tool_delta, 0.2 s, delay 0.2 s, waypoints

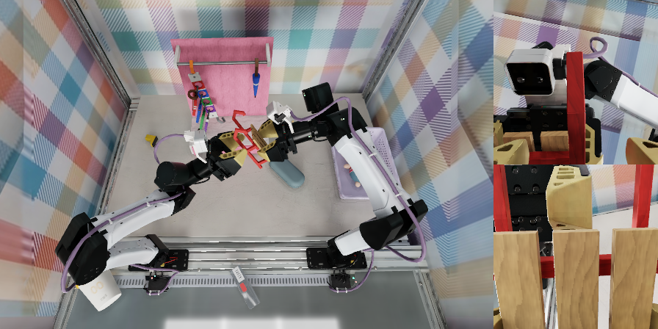R 35 577 393, -93 35 -11, -3 24 97, 65. L -15 533 360, 84 -50 22, 9 -26 -96, 52. Camera 954, 0 87 50, 100 1 0

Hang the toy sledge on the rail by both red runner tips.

R500500500499499500459 L496498501501499499457
